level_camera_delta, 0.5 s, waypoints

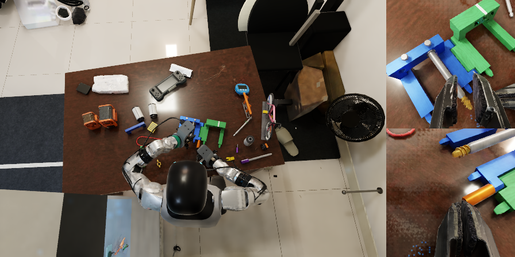R 15 1066 233, -64 47 62, 70 1 72, 0. L -17 995 293, 62 63 46, 59 0 -81, 20. Camera 1078, -1 95 31, 100 1 0

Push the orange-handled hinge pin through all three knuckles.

R501497504502501500500 L500500500500500500501
